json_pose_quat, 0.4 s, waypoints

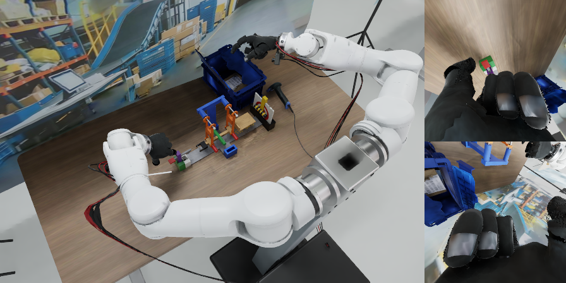R 528 -141 393, 0 97 -26, -96 7 26, 68, tips -40 -101 194, -33 -191 195, -19 -128 102, 4 -122 105, 16 -120 95. L 480 278 146, -2 9 -100, 24 -97 -9, 42, tips -25 108 196, -25 165 199, -21 118 118, -1 114 120, 10 115 110. Camera -109 453 1187, 43 -31 -85, -58 -81 0
{"right": {"position": [0.528, -0.141, 0.393], "rotation": [0.367, -0.479, 0.633, 0.485], "gripper": 0.068, "thumb": [-0.040, -0.101, 0.194], "index": [-0.033, -0.191, 0.195], "middle": [-0.019, -0.128, 0.102], "ring": [0.004, -0.122, 0.105], "little": [0.016, -0.120, 0.095]}, "left": {"position": [0.480, 0.278, 0.146], "rotation": [0.047, -0.992, -0.119, 0.006], "gripper": 0.042, "thumb": [-0.025, 0.108, 0.196], "index": [-0.025, 0.165, 0.199], "middle": [-0.021, 0.118, 0.118], "ring": [-0.001, 0.114, 0.120], "little": [0.010, 0.115, 0.110]}}

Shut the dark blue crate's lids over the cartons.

{"right": {"position": [0.531, -0.129, 0.383], "rotation": [0.291, -0.639, 0.618, 0.353], "gripper": 0.070, "thumb": [-0.039, -0.102, 0.194], "index": [-0.032, -0.190, 0.195]}, "left": {"position": [0.481, 0.277, 0.146], "rotation": [0.042, -0.992, -0.119, 0.006], "gripper": 0.044, "thumb": [-0.024, 0.109, 0.195], "index": [-0.025, 0.164, 0.199]}}
